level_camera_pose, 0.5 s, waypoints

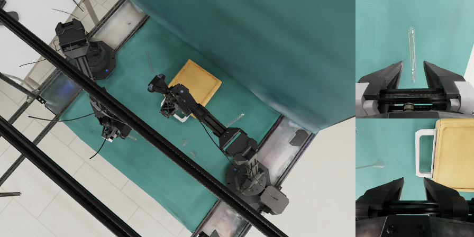R -15 1334 340, -7 100 -4, 60 8 80, 36. L -254 1434 253, 25 95 -19, -49 -5 -87, 37. Camera 1509, 0 98 21, 100 0 0
R496833335493600496560508580036 L436858313525595481451495413037

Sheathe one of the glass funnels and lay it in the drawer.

R496831337496600492560508579036 L430861316509599492454497411036
